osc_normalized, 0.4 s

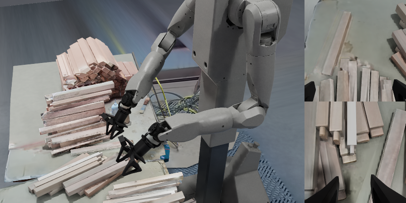R 575 -77 137, 59 16 -79, 26 -97 0, 38. L 605 285 261, 79 6 -61, -2 -99 -12, 90. Base. Camera 837 1333 1315, -27 -78 -56, -94 33 0

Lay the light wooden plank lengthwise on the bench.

[0.052, 0.014, -0.049, 0.002, -0.003, -0.001, 0.17, 0.000, 0.000, 0.000, 0.000, 0.000, 0.000, -0.98, 0.000, 0.000, 0.000]
